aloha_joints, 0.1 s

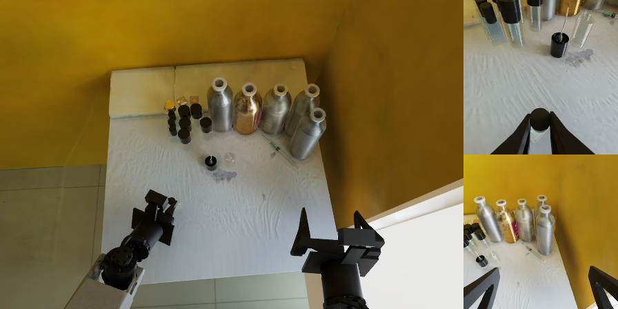R joints 31 -3 -2 125 -5 -26 0, 448 -242 311, 93 1 -37, 0 -100 -2, 89. L joints -14 6 -14 -88 -1 18 6, 500 85 73, 76 -29 -58, -35 -94 0, 19. Torso joints -30. Base. Camera 338 -75 889, 35 2 -94, 6 -100 0
[-0.236, 0.104, -0.250, -1.528, -0.021, 0.323, 0.103, 0.21, 0.533, -0.060, -0.039, 2.181, -0.086, -0.455, -0.004, 0.99, -0.030, 0.000, 0.000, 0.000]

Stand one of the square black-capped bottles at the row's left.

[-0.235, 0.103, -0.250, -1.527, -0.021, 0.323, 0.101, 0.16, 0.533, -0.060, -0.039, 2.181, -0.086, -0.455, -0.004, 0.99, -0.030, 0.000, 0.000, 0.000]
